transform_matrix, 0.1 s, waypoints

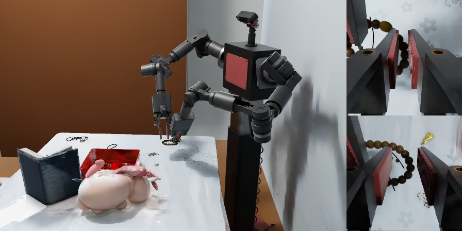R 489 138 121, 10 51 -85, 98 -20 0, 27. L 434 156 102, -4 -61 -79, -100 7 0, 9. Camera 1024 1738 847, -32 -88 -34, -94 34 0
right matrix: 0.171 0.980 0.102 0.489 0.837 -0.199 0.511 0.138 0.521 -0.002 -0.854 0.121; gripper: 0.027
left matrix: -0.056 -0.998 -0.042 0.434 -0.790 0.070 -0.609 0.156 0.610 -0.001 -0.792 0.102; gripper: 0.009

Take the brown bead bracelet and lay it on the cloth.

right matrix: 0.177 0.978 0.112 0.482 0.837 -0.209 0.505 0.093 0.518 0.004 -0.856 0.157; gripper: 0.029
left matrix: -0.049 -0.998 -0.036 0.454 -0.794 0.061 -0.604 0.181 0.605 -0.001 -0.796 0.102; gripper: 0.001
